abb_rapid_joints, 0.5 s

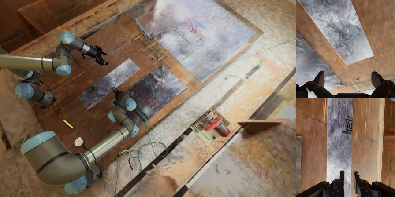R joints 95 -65 106 -132 -36 2, 544 1 144, -7 82 -58, -4 57 82, 19. L joints 61 -79 103 -146 -89 -3, 648 200 257, 47 -24 -85, 42 91 -2, 87. Camera 527 -471 1097, 19 23 -95, 77 -63 0
T_ROB_R: MoveAbsJ [94.8,-64.8,105.9,-132.3,-35.6,1.9], vmax, fine, tool0;
T_ROB_R: g_MoveTo 18.8;
T_ROB_L: MoveAbsJ [61.3,-79.3,102.9,-146.3,-89.4,-3.3], vmax, fine, tool0;
T_ROB_L: g_MoveTo 87.2;

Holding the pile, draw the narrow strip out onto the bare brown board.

T_ROB_R: MoveAbsJ [94.8,-64.9,105.8,-132.3,-35.4,1.9], vmax, fine, tool0;
T_ROB_R: g_MoveTo 19.0;
